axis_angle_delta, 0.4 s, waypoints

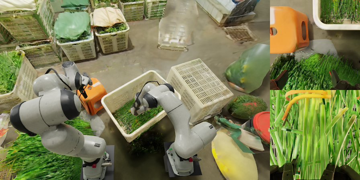R 479 -51 -283, -3 -2 -100, -84 -55 4, 54. L 449 417 176, 1 2 -100, -83 -55 -2, 87. Camera -186 37 1144, 56 -3 -83, -6 -100 0

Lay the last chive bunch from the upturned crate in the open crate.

right position: 0.1 -0.3 -3.2; rotation: 0.34 -0.78 -0.53 0.7; gripper: 1.3
left position: -1.2 0.0 0.7; rotation: -0.70 0.33 -0.64 1.4; gripper: 8.8
